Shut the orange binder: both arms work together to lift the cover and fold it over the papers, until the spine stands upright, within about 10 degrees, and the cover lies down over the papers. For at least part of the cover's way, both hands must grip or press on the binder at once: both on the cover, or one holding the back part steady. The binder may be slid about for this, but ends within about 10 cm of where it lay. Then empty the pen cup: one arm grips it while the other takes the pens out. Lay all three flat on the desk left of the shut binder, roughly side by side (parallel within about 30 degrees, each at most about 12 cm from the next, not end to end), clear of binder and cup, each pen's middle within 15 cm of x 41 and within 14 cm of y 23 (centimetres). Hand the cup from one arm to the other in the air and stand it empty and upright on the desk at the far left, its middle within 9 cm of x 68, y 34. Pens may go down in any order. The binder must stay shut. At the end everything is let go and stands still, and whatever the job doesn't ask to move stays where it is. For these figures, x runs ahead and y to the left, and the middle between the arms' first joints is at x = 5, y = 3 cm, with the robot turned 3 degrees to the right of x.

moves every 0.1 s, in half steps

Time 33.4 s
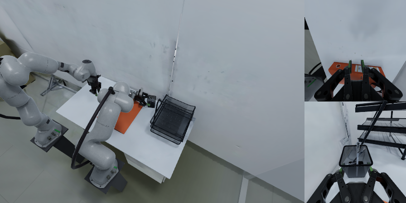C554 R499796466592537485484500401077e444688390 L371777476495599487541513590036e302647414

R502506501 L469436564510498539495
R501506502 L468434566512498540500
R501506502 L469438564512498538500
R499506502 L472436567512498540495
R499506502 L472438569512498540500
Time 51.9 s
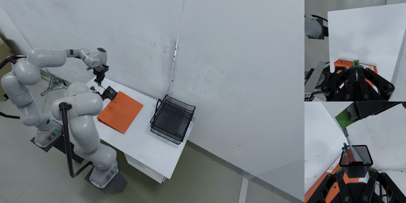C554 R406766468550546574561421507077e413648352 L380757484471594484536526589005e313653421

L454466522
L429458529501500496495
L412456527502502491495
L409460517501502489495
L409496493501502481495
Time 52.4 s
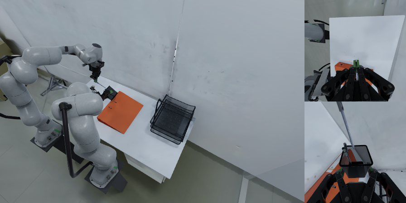C554 R406766468550546574561421507077e413648352 L369751491471595484535525590005e308651420

L416530470504504474495
L421560459504504468495
L438554454503504472495
L441556449503502470495
L447556448502500467495
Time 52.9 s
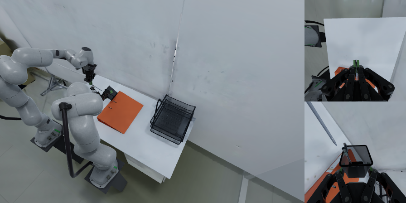C554 R406766468550546574561421507077e413648352 L357760490481597488539519590005e298646414

L445562446503500462495
L453548452502500467495
L450548451503500464495
L452550450505498462495
L447560448506498459495
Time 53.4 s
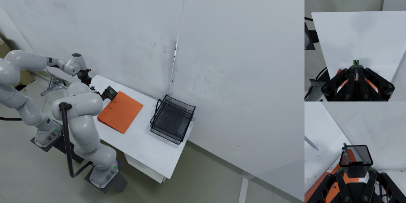C554 R406766468550546574561421507077e413648352 L349771485496599490543511590005e291644409

L453546454504498468495
L453548452505498470495
L454550452505498472495
L454560452505498472495
L460546459505496478495
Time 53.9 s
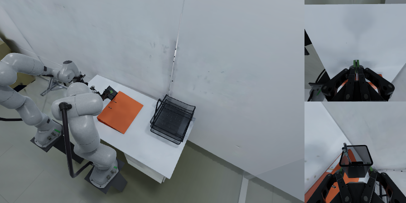C554 R406766468550545574561421507077e413648352 L341783479509599490545504589005e287643408

L462550456504496484495
L468556457503496489495
L469568452504496491495
L475558461504496493495
L474568463503496495495
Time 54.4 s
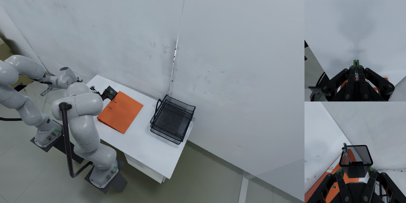C554 R406766468550545574561421507077e413648352 L337793473513599491545502589005e289644410

L474574465503494495495
L476574473503496497495
L476574479504496499495
L479558489504496501495
L482540494506496500495
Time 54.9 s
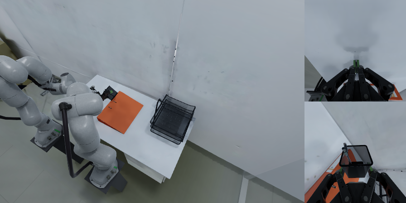C554 R406766468550545574561421507077e413648352 L335804469515598490545503589005e298646416

L488524501506496498495
L491514504506494498495
L490506503506494498518
L488504503506494498518
L488502501506494498518
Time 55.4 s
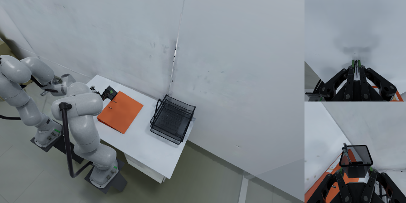C554 R406766468550545574561421507077e413648352 L335806469515598490545502589019e300647417

L488502501506496498509
L488472501506496498500
L489444497
L507414502503496510500
L526386506502492516500
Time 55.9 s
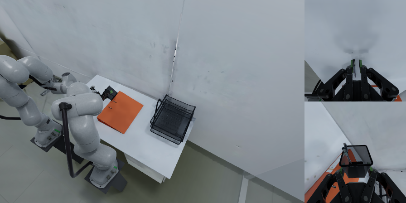C554 R406766468550545574561421507077e413648352 L336804471512599492546501589023e298647416

L554374511501490527494
L572372523503488534494
L583380534505490542494
L586392546504490548500
L588404552505490550500
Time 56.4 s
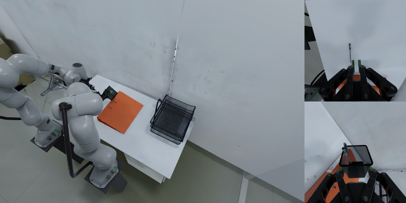C554 R406766468550545574561421507077e413648352 L351782474493600493542509590017e292644408

L590412559505490552500
L593422563506490556500
L595426564505490559500
L593440556505490552500
L592450551507490544500
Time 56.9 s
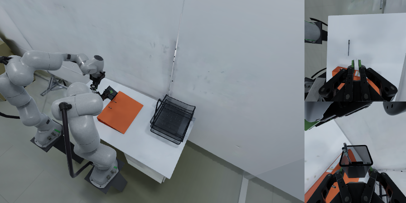C554 R406766468550545574561421507077e413648352 L371764480463593493534521592017e309650417

L571466544509492533500
L561476530508494523500
L553480521508494516500
L545478513507494513500
L538478511509494510500
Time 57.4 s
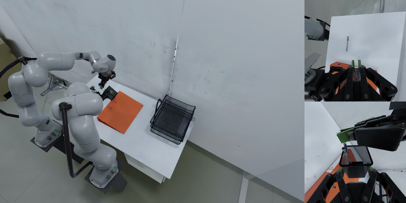C554 R406766468550545574561421507077e413648352 L385761481455589493532524592017e322658423

L522480513508494508500
L515484511508494508500
L509486510506494509500
L508488508506494509500
L510488508506494507500
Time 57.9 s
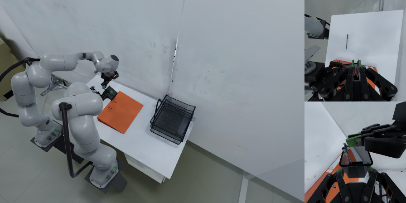C554 R406766468550545574561421507077e413648352 L390761480455589493532523592017e326661424

L510488508506494507500
L510488508506494507500
L508488506506494507500
L504488507506494507500
L498488509506494507500
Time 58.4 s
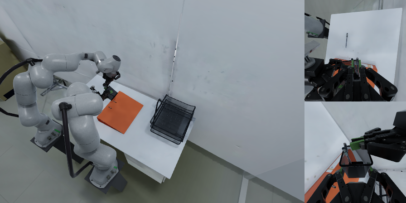C554 R406766468550545574561421507077e413648352 L394761480454589494532523592017e328663424

L494488510506492507500
L490488511506492507500
L490488511506492507500
L490490511505496505500
L492492510505498503500
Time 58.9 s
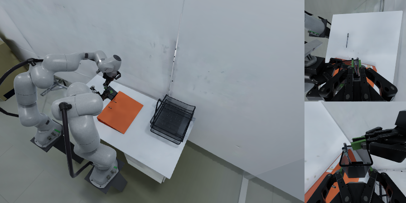C554 R406766468550545574561421507077e413648352 L394760480453588493529523593017e328663424

L492496510
L494498508
L495500505
hold
hold
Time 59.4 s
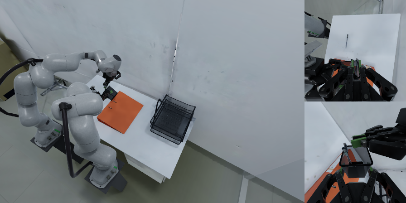C554 R406766468550545574561421507077e413648352 L393759481452588495528521593017e329663425

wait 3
L496512499
L494522502498504501500
L490530503
L488536501
L488536501499506498500
L488532501499506496500
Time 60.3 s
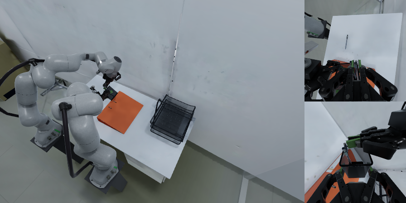C554 R406766468550545574561421507077e413648352 L391763481451587494528522593017e329664425

L487528499499506496500
L487524499499504496500
L489518499499504496500
L494512500498504494500
L496508499500504494500
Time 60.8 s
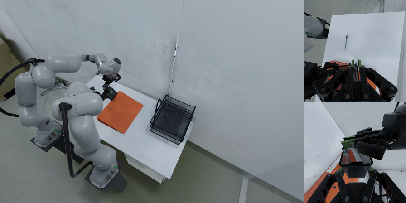C554 R406766468550545574561421507077e413648352 L390766481451587494528523593017e329664426

L497504497500504494500
L497504495499504496483
L495502495499504496483
L495500495499504496483
L495498497499504496494
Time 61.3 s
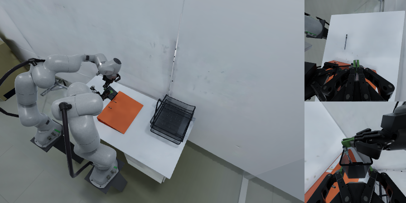C554 R406766468550545574561421507077e413648352 L390767481451587494529523593005e329664426

L495500497499504496495
L495500497499504496495
L495498497
L495498497
L497498497
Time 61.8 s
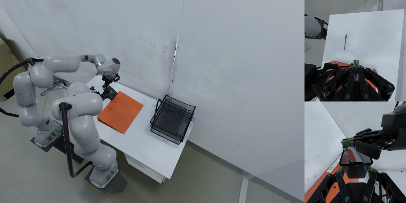C554 R406766468550545574561421507077e413648352 L390767481453588495531522592005e328663425

hold
L504488499
L508476498
L493462506
L476450512
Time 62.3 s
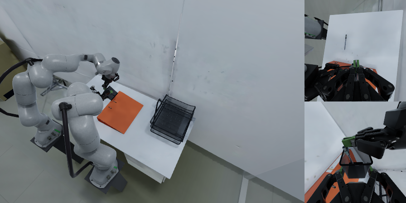C554 R406766468550545574561421507077e413648352 L389765482453588496532521592005e326662424

L461448518
L454450520
L462466512
L476478504
L487490497
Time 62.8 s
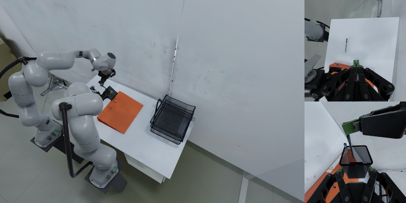C554 R406766468550545574561421507077e413648352 L384758485454589495531521592005e322658423

L495496495
L497496495
L499496496
L499494496
L501496498
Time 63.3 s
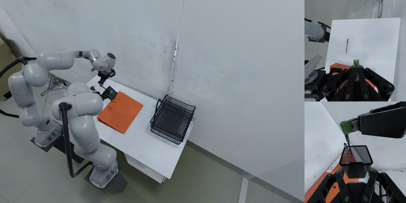C554 R406766468550545574561421507077e413648352 L383758484453588494531523592005e322658423

L504496501
L506496500
L507496502
L505498503
L505498505
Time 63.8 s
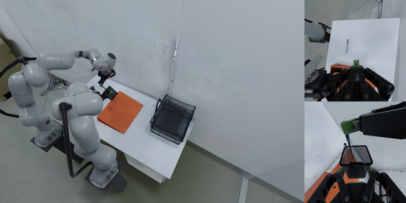C554 R406766468550545574561421507077e413648352 L383757484453588495532523592005e322658423

L503502503
L503502503
L502504501
L501504502
L501506502
L501504502
L502504501
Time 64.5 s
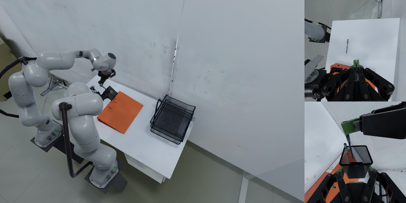C554 R406766468550545574561421507077e413648352 L383757484452588495531523592005e322658423

hold
hold
hold
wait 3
L476480510
L452462523
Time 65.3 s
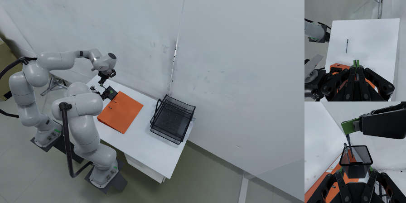C554 R406766468550545574561421507077e413648352 L383757485452588495531522592005e323659423

L428452531
L411448531498502494495
L417456522498504492495
L415494506499506480495
L417528491498508468495
